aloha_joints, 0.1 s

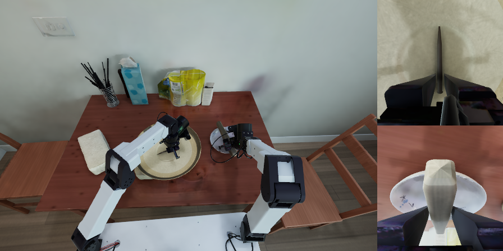R joints -6 99 58 -13 -9 -15, 420 -308 68, 57 12 -81, -21 98 -1, 33. L joints -43 143 137 -80 -12 29, 397 6 76, 18 11 -98, 92 34 21, 12. Camera -71 -67 831, 63 -3 -77, -5 -100 0
[-0.742, 2.492, 2.396, -1.393, -0.205, 0.507, 0.14, -0.111, 1.733, 1.004, -0.229, -0.149, -0.259, 0.37]

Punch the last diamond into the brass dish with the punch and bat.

[-0.745, 2.501, 2.404, -1.409, -0.214, 0.504, 0.28, -0.117, 1.738, 1.003, -0.231, -0.152, -0.264, 0.56]
